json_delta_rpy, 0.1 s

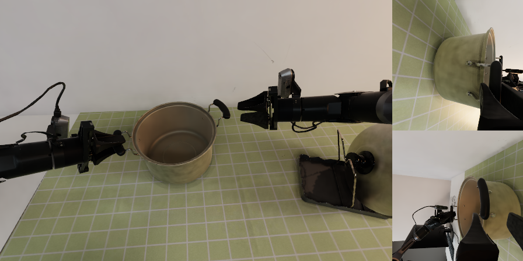R 443 -74 159, 27 93 -26, 9 -30 -95, 41. L 363 240 146, 54 -71 -46, 16 -45 88, 17. Camera 93 41 489, 66 2 -75, -1 -100 -4

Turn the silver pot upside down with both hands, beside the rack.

{"right": {"position": {"x": 6.1, "y": 7.4, "z": -0.9}, "rotation": {"roll": 0.4, "pitch": -0.1, "yaw": 0.6}, "grip": 0.40}, "left": {"grip": 0.00}}
